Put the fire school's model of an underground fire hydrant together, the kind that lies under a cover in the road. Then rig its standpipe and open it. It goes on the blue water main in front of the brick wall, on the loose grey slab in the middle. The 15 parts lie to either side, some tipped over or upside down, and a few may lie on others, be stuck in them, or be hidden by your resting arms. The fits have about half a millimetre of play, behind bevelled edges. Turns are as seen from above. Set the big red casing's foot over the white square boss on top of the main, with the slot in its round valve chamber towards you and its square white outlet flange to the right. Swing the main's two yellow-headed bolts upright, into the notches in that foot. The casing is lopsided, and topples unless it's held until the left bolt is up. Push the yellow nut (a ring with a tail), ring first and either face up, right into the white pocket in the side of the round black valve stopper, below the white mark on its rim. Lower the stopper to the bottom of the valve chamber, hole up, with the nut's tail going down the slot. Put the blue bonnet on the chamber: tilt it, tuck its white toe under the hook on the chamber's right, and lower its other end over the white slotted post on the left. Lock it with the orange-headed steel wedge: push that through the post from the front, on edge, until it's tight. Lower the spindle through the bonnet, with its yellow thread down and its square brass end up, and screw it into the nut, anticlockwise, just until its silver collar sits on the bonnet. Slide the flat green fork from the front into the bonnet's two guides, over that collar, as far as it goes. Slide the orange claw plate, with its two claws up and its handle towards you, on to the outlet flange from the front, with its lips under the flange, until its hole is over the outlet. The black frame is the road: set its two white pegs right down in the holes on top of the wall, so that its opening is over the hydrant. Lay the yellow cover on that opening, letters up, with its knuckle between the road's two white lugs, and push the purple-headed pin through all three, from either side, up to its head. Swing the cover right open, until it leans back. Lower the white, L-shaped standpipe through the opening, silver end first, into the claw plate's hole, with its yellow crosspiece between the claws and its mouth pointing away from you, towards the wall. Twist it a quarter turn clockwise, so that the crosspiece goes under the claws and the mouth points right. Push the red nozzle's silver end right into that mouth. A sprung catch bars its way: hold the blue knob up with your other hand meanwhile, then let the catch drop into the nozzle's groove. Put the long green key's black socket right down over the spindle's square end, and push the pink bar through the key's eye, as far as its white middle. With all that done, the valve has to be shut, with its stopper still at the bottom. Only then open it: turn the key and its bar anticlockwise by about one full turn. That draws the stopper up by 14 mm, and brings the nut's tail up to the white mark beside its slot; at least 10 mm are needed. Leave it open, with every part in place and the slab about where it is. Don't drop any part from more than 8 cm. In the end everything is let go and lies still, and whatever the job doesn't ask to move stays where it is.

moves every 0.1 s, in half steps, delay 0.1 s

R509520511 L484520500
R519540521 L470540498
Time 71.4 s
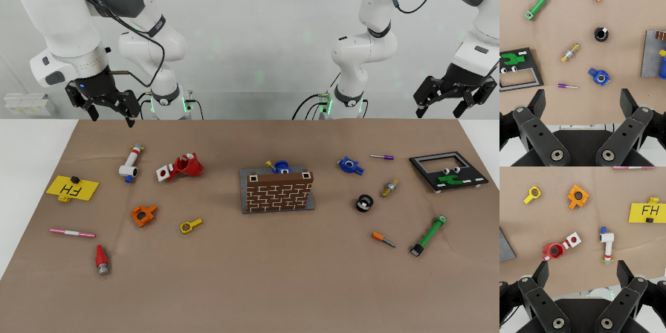C552 R422626384495600507402494518088e414576496 L615620384499600502400499500088e614576499

R529576533507508492500 L443572496505506506500
R536602545512518486500 L423594497508512514500
R541628555525534470490 L399616495515522529460
R540646557536548459490 L390630493521532542460
R537654553548558452490 L386638491523540555460
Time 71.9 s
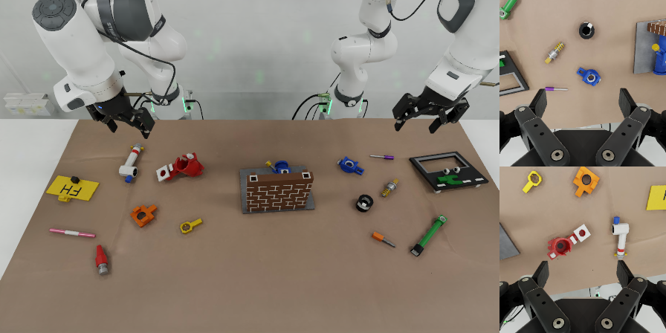C552 R428642390504598517403499526083e414576495 L604634384492599508401491507078e614576497

R534660542559564448500 L386640488525546564460
R536664535562560453500 L385640484525548570460
R540662535565554459500 L385638484521548572460
R544642534550538470500 L386634485517542573471
R550620534537526479500 L386626485514538573486
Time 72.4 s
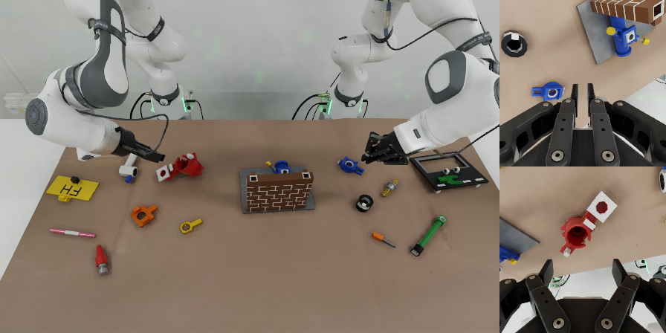C552 R434674399541581543420509560078e410581484 L583662384460586531418451530008e616583480

R550584534518516488500 L397608482510530564500
R550558531508512494500 L406592478507524553500
R546536530500508497500 L422570475501514537500
R544526529499508498500 L432554475500508526500
R532512521499508498500 L444538478497502515500
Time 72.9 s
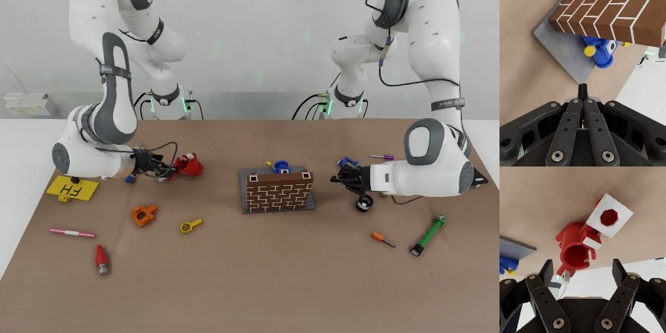C552 R440691405548572550424505565078e409585475 L566685384441566546445425537000e618594463

R522500515499508498500 L453528479496500511500
R515492509496508498500 L465514482496500508500
R511488504496508498500 L474504483497500505500
R511488504496506498500 L479498483497498505500
R509490505 L482496484497498505500
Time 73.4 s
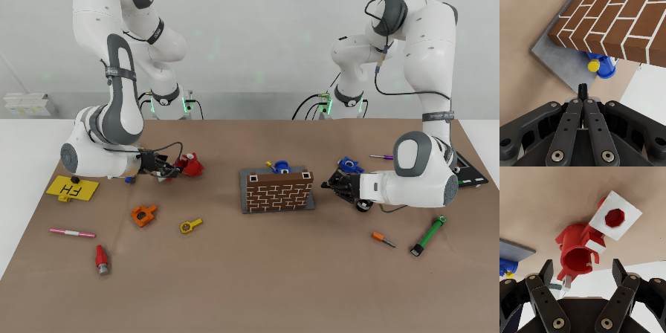C552 R443693406549572549425506566078e410585476 L561691384440564547448424538000e618598459

R507492505 L483496485497498505500
R502498503 L483496485497498505500
L487498487
L491500492
R498502497 L495502494
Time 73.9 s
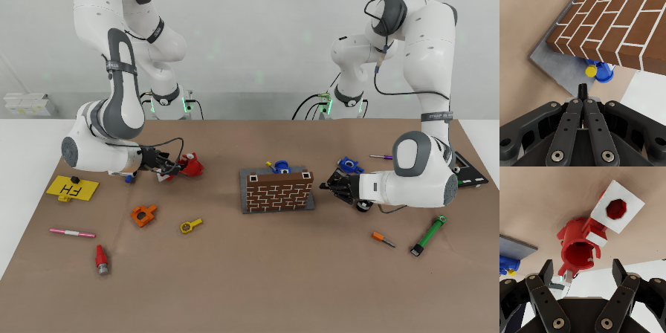C552 R444692407550573547426507567078e410583479 L560690382438564546449423538000e618598459

R499502496
R502502496
R502502496
R502502496
R500502497
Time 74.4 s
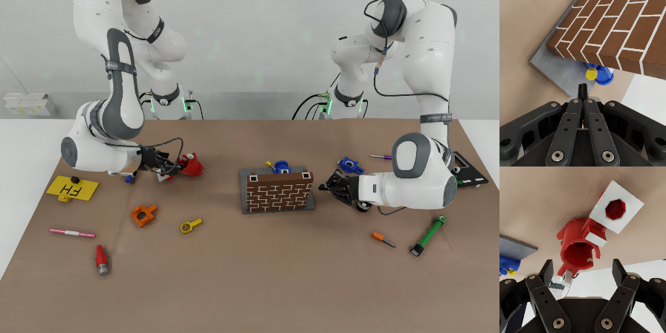C552 R444692407550572547427507568078e410583479 L559690381438564545449423538000e618599459

R499502496
R499502496
R499502496
R499502496
R499502496
R499502496
R499500496
R499500496
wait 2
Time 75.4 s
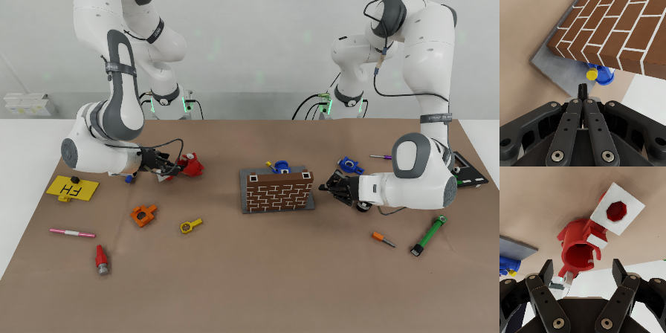C552 R444692407550572547427507568078e410583478 L559690381438564545449423538000e618599459

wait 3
R505506509
R512516516502500499500
R519524521
R524530527
R525534529
R524532530
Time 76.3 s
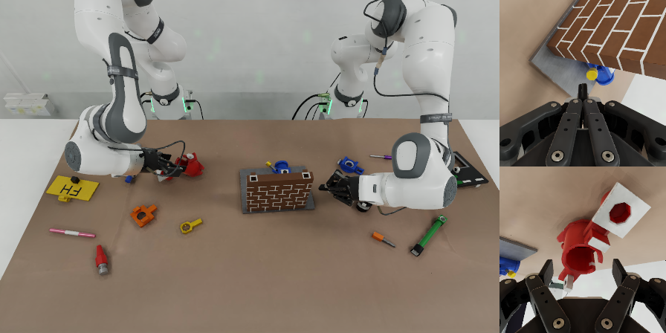C552 R445695408551571549427506568078e410584477 L559690381438564545449423538000e618599459

R522530528
R522528528
R516520523
R512514518
R507508515
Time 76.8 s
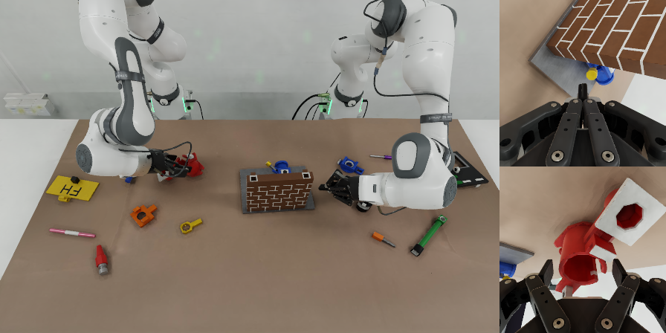C552 R449699411551571549426506567078e411584477 L559690381438564546449423538000e618599459

R504506512
R504504512
R504504512
R504504512498502501460
R503500510498502501460
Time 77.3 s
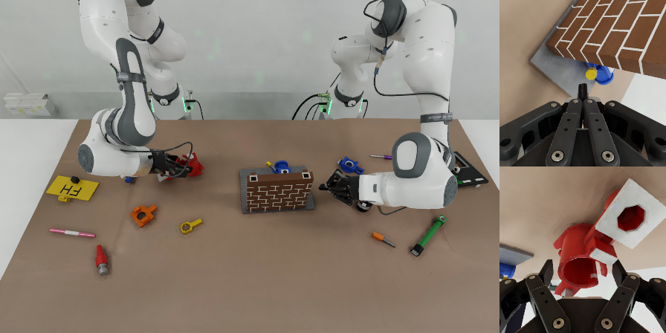C552 R449700411551571549427506568077e411584477 L559690381438564545449423538000e618599459

R501494507498500501460
R499492506498500501460
R498492504500500500460
R498492501500500500460
R499494498
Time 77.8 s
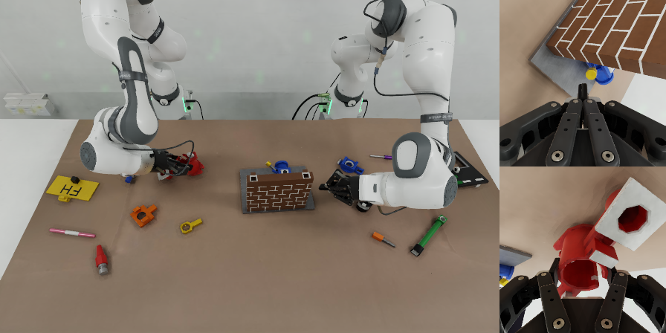C552 R450701413551572548427506568060e411583478 L559690381438564545449423538000e618599459

R499494498
R499496498
hold
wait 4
R499472498
R499448498
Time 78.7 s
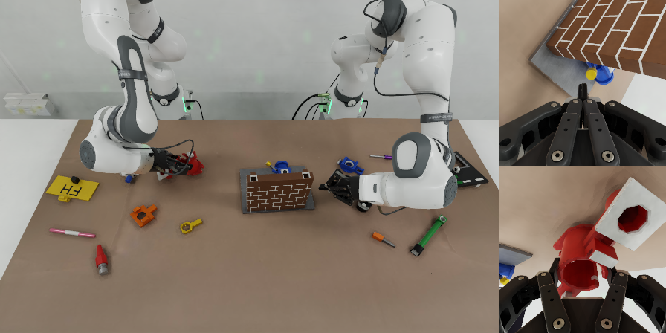C552 R449700413551572548427507568060e412583479 L559690381438564546449423538000e618599459

R508408497
R517378492
R557370485497506510490
R596376480492508516490
R641402478490510523490
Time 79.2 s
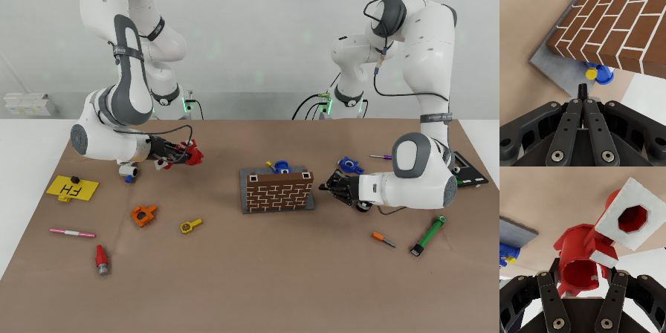C552 R453683412551572547427507568060e413580486 L559690381438564546449423538000e618599459

R666424478488512527490
R677448472485514530490
R675462466482516532490
R669472463480518533490
R661478459480518536490
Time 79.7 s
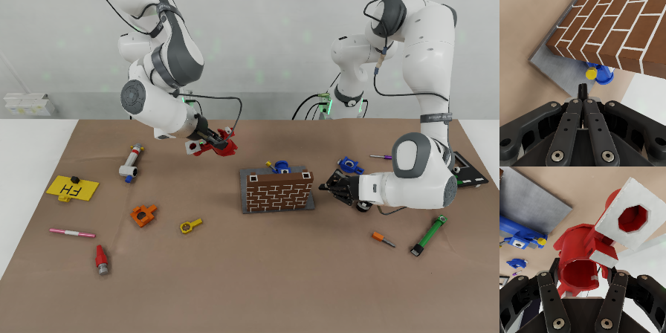C552 R484668411541583537432501573060e419577493 L559690381438564546449423538000e618599459

R663484455479518535490
R670492447479518532490
R676510442480516529490
R679524440481514525490
R652556441486510518490
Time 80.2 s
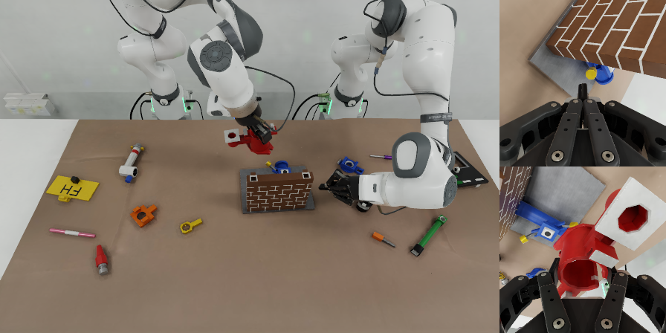C552 R515664409526594522440498580060e428580490 L559690381438564546449423538000e618599459

R626582443492508512490
R580596447495506507490
R546598451495504504490
R522582460495504504490
R512564467494504502490
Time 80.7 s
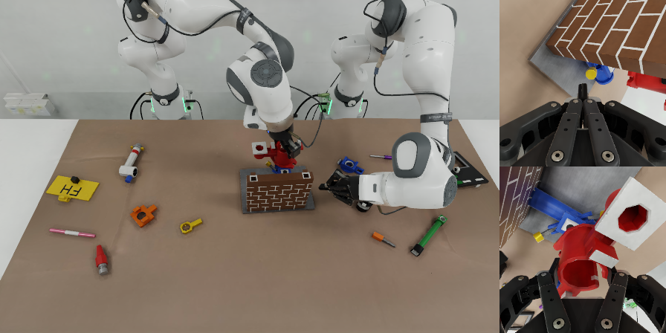C552 R533678405521596519442497582060e437588479 L559690381438564546449423538000e618599459

R510538474492502503490
R508522478492502503490
R505512481492500503490
R506510482492502503490
R506510482492502503490
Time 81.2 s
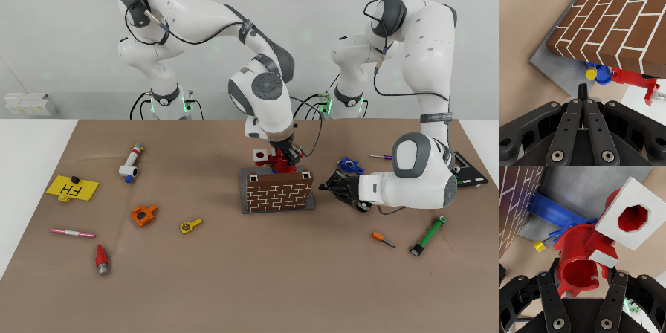C552 R533683404521596519443496582060e438590476 L559690381438564546449423538000e618599459

R506510482492502503490
R507510487
R508510491
R508506494
R508504497
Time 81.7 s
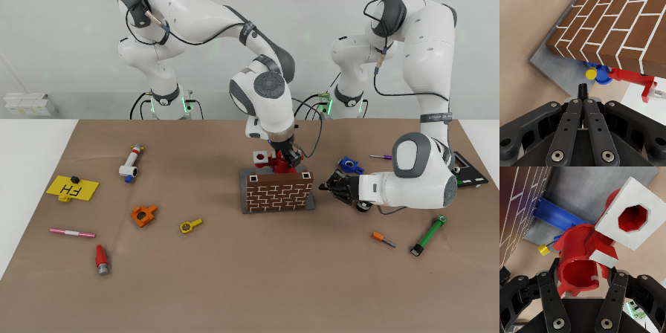C552 R533684402520597516444498583060e439590476 L559690381438564546449423538000e618599459

R505498496
R503496498
R502496499
hold
hold
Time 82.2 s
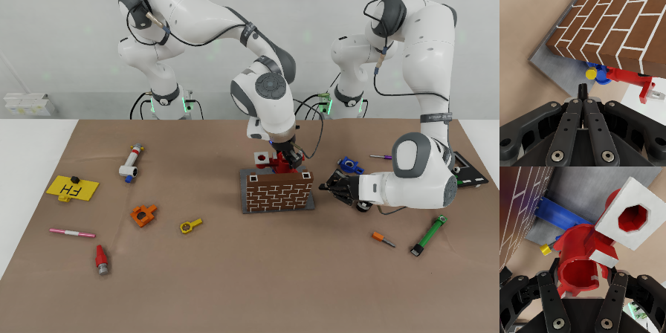C552 R534684402520597515444499583060e439591475 L559690381438564546449423538000e618599459

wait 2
R498500501502498499490
R497500502
R497504502
R497506502
R497510502
R500512503
R500512503
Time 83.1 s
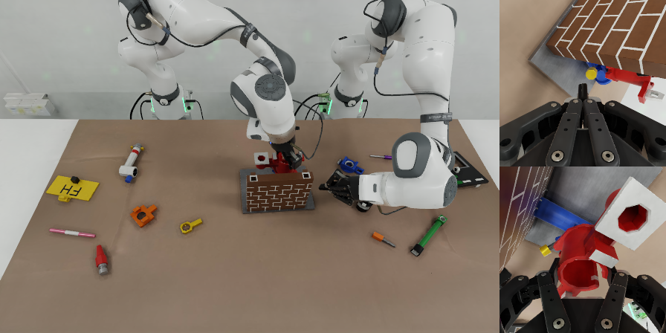C552 R534685402520597516444498583060e439591475 L559690381438564545449423538000e618599459

R500512503
R498510501
R500506500
hold
hold
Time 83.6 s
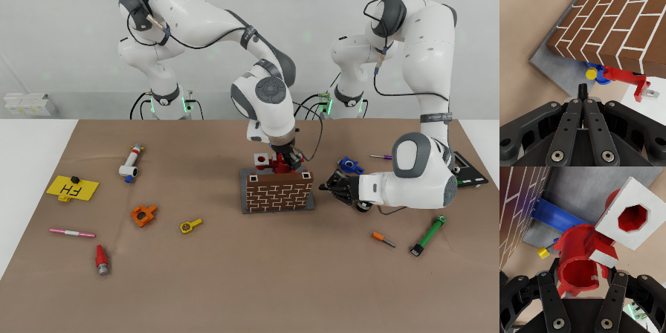C552 R534686402520597517444497583060e439592474 L559690381438564545449423538000e618599459

hold
hold
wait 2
R497502502
R498502504
R497500505
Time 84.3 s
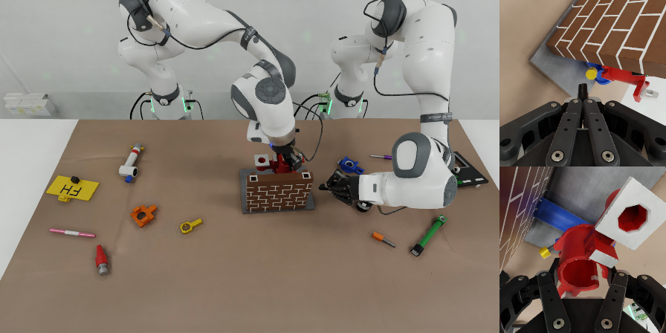C552 R534687401521597516443498582060e440592474 L559690381438564545449423538000e618599459

R497500505
R497498505
R497498505
R497498505
R497496505
R497496505
R497496505
R497496505
R498498504
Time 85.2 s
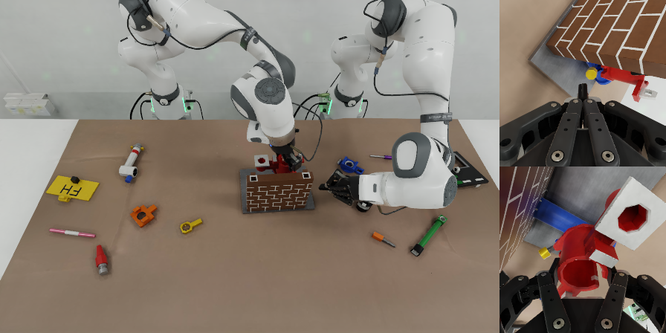C552 R534687401521597516443499582060e439592474 L559690381438564545449423538000e618599459

R498498504
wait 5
R501504502
R501508502
R501510502
R501512502
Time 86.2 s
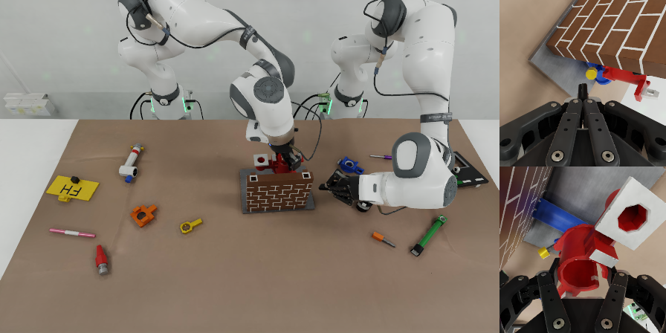C552 R534687402521596516443499582060e439591475 L559690381438564545449423538000e618599459

R501512502
R501512502
R501512502
R501512502
R501512502
R501512502
R501512502
R501512502
R501512502 L489512511
R500512503 L479526525
R500512503 L463540537
R500512503 L450548547
R500512503 L449546545
R500510503 L453542540
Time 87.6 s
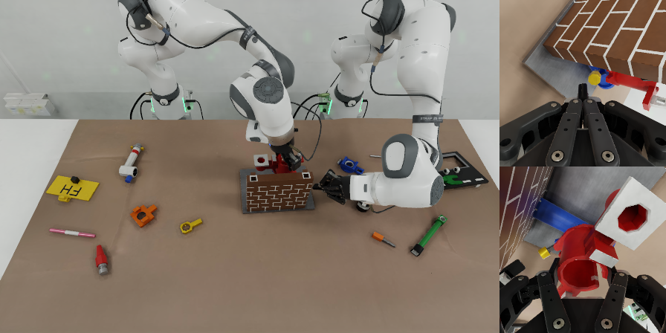C552 R534687402521596516443499582060e439591475 L555696386438564546448423537000e617598460

R500510503 L461534531
R500510503 L466526524
R500510503 L477514516
R500510503 L483504511
R500510503 L488498504
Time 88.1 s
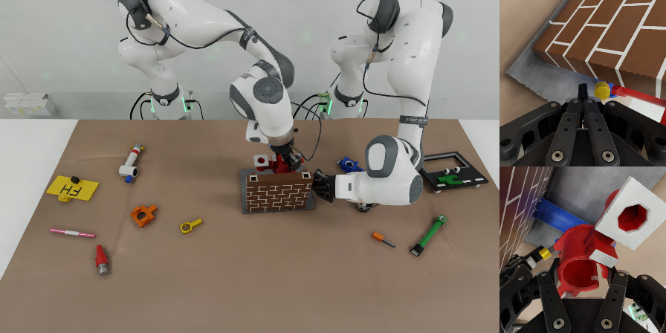C552 R534687402521596515443499582060e439591475 L549703391438564546448423537000e615597460

R500510503 L491496502
R500510503 L490496500
R500510503 L492496499
R500508503 L493498501
R500508503
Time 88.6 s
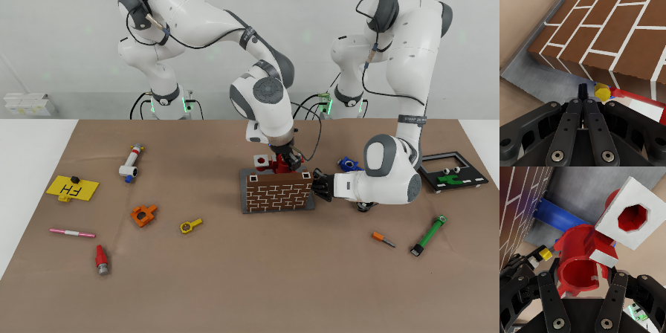C552 R534687402521596515443499582060e439591475 L548702392438564545449423538000e614597461

R500508503
R500508503
R500508503
R500508503
R500508503
R500508503
R500508503
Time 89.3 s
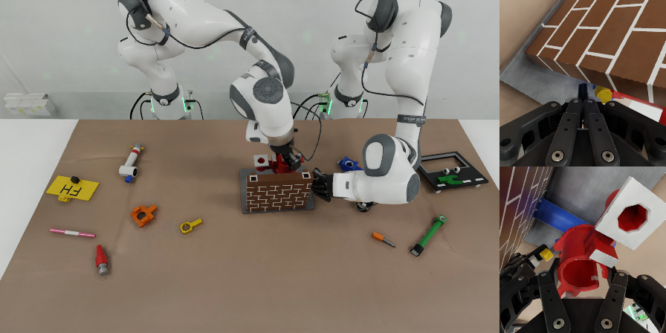C552 R534687402521596515443499582060e439591475 L548702391438564545449423538000e614597461

R500508503
R500508503
R500508503 L502500499503500500500
R500508503 L502502499
R500508503 L498496501
R500508503 L495490504
R500508503 L494486505
R500508503 L494484505
R500508503 L497482505
R500508503 L497480505
R500508503 L495478507
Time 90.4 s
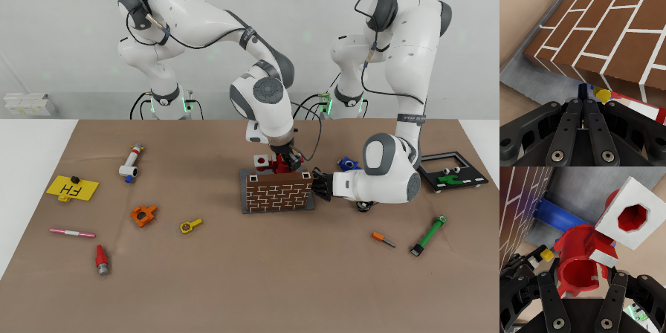C552 R534687402521596515443499582060e439591475 L547701391438564545449423539000e614596461

R500508503 L493476508
R500508503 L490476510
R500508503 L489478511
R500508503 L490478513
R500508503 L492478512
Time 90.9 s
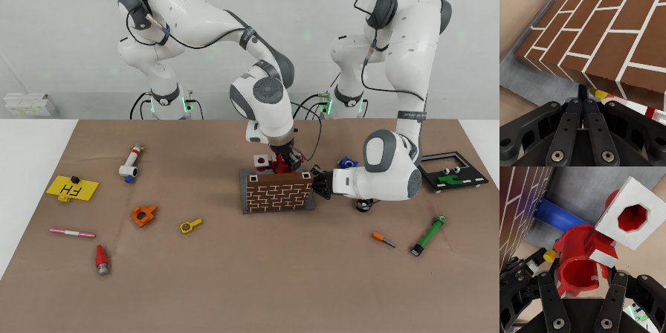C552 R534687402521596515443499582060e439591475 L546698392438564545450423540000e614595462

R500508503 L492476512506498498500
R500508503 L490474513506498498500
R500508503 L484476515507498499500
R500508503 L479478519507498499500
R500508503 L476478521507498499500
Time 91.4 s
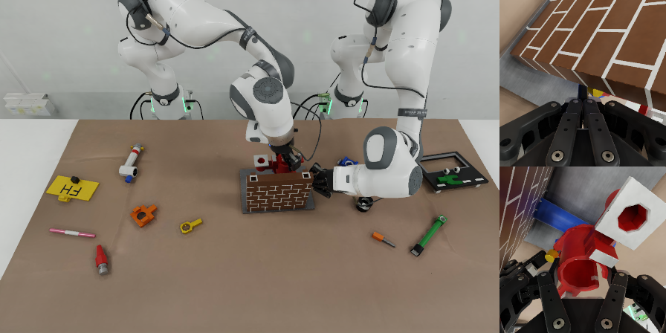C552 R534687402521596515443499582060e439591475 L546697392438564544450424540000e613594463

R500508503 L471478525507498499500
R500508503 L468476528507498499500
R500508503 L465474530507498499500
R500508503 L464474529507498499500
R501508502 L466476527508498501500
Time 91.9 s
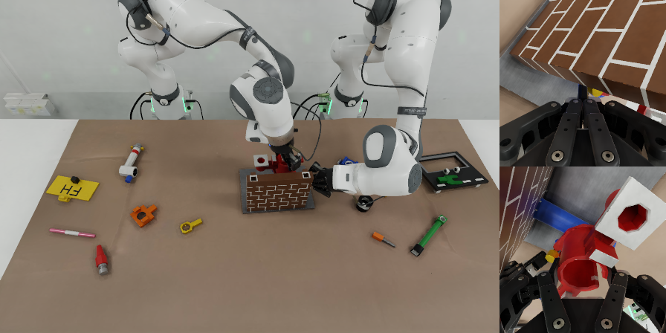C552 R534687402521596516443499582060e439591475 L546696392438565544449424541000e613594464

R501508502 L466476527510498500500
R501508502 L466476527511500501500
R501508502 L466476527511500501500
R501508502 L466476527510500503500
R501508502 L466476527511500501500
R501508502 L466476527510500503500
R501508502 L470482524511500501500
R501508502 L478488520511500501500
R501508502 L478488520510500503500
R501508502 L482492516510500503500
R501508502 L486496514510500503500
R501508502 L489500511510500503500
R501508502 L492504509510500503500
R501508502 L496508508510500503500
R501508502 L501512504510500503500
R501508502 L500510503510500503500
R501508502 L498510501508500501500
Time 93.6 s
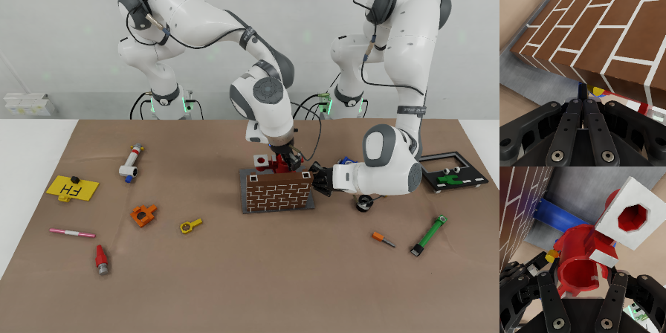C552 R534687402521596516443499582060e439591475 L547697393438565544448424540000e613593465

R501508502 L496508498508500501500
R501508502 L498508497507500502500
R501508502 L498508497507500502500
R501508502 L498508497507500502500
R501508502 L496506495507500502500
R501508502 L495502494506498501500
R501508502 L495498491
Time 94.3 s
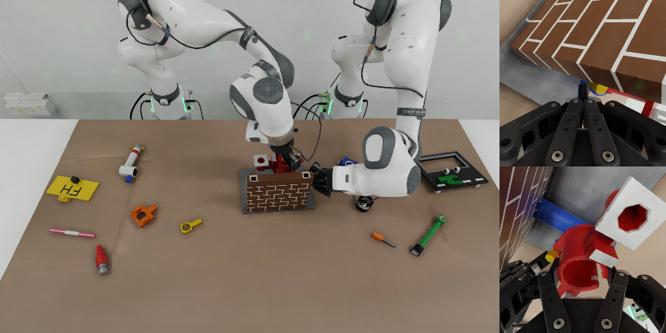C552 R534687402521596516443499582060e439591475 L547698394438564545449423539000e613594464

R501508502 L497496490
R501508502 L499494493
R501508502 L502496496
R501508502
R501508502
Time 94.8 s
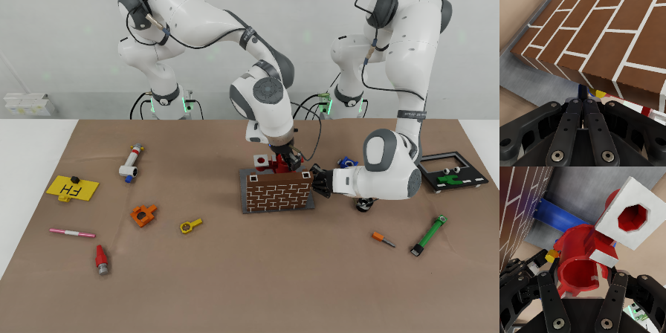C552 R534687402521596516443499582060e439591475 L546698393437563545449422537000e614595463

R501508502
R501508502
R501508502
R501508502
R501508502
R501508502
R501508502
R501508502
R501508502
R501508502
R501508502
R501508502
R500506503
R500502503500500503490
R501500504499500506490
R501498504499498508490
R501498504499498508490
R501498504499498508490
R501498504499498508490
R501498504499498508490
R501498504499498508490
R501498504499498508490
R501498504499498508490
R501498504499498508490
R501498504499498508490 L497494502
R501498504499498508490 L495490504
R501498504499498508490 L494486505
R501498504499498508490 L494482505
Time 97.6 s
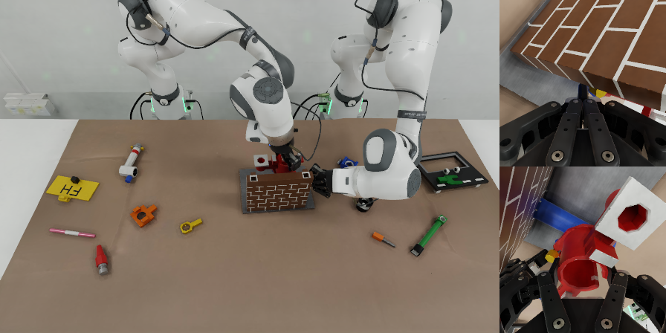C552 R534687402521596516443499582060e439591475 L546698393437563546449422537000e614595463

R501498504499498508490 L492476506
R501498504499498508490 L489472509
R501498504499498508490 L486474511
R501498504499498508490 L481474515
R501498504499500508490 L478476520
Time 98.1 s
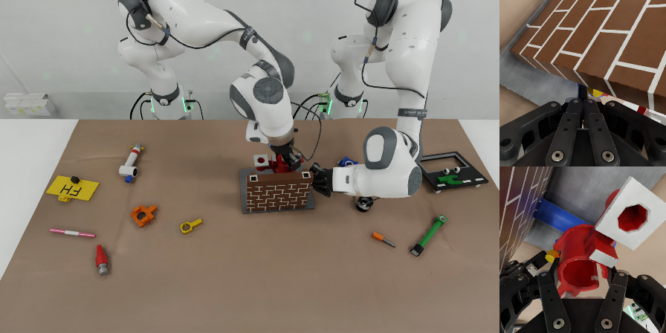C552 R534687402521596516443499582060e439591475 L546697393438564545448423537000e614594463

R500498503498500507490 L475478523
R501498502498500507490 L470476524
R500496500498500507490 L470476524
R500496500498500507490 L472478520
R499496498498500507490 L477482516
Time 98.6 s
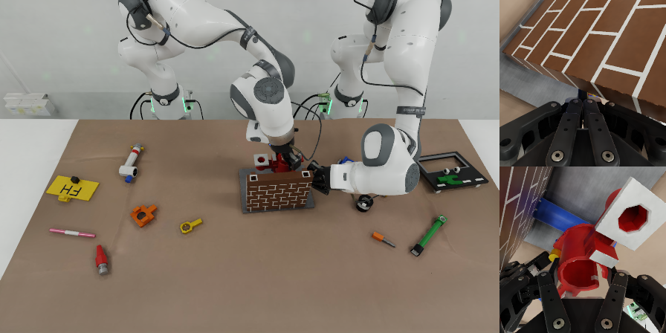C552 R534687402521596516443499582060e439591475 L545695394438564546448423538000e613593464

R499496498498500507490 L482486512
R500494497498500507490 L485488510
R500494497498500507490 L485488510
R500496497 L485488510
R499496496 L485488510
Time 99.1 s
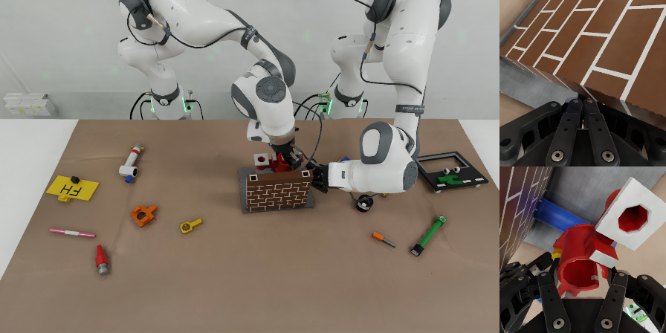C552 R534687403519597516442498581060e440591475 L544695395439565546448424538000e613593465

R501496494 L487490506
R503496490 L488492504
R503496488 L490494500
R504496486 L493498501
R504496486 L494498499
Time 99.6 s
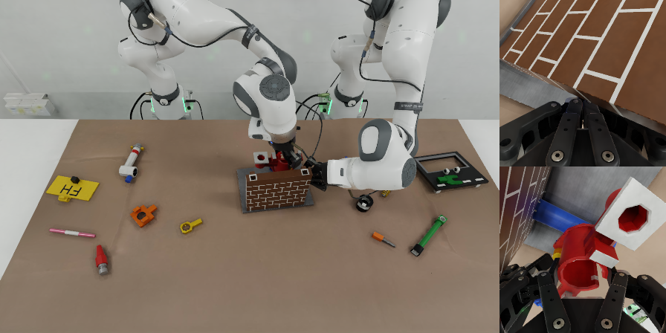C552 R533687404517597516442496582060e440591475 L543693396438564545448423537000e613592466

R504496486 L494498499
R504496486 L496498498
R504496486 L496498498
R504496486 L496498498
R504496486 L496498498
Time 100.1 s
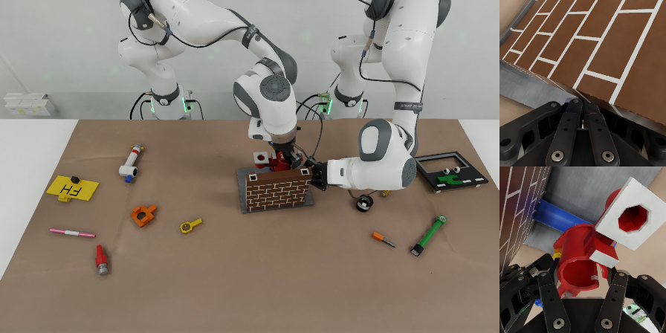C552 R533687404516597517442496581060e440591475 L543693396438564545448423537000e613592467

R504496486 L500506497500498503500
R504496486 L504512499
R504496486 L509518498500496503500
R504496486 L509518498
R504496486 L512522498498496501500
R504496486 L516526498
R504496486 L519528498497496500500
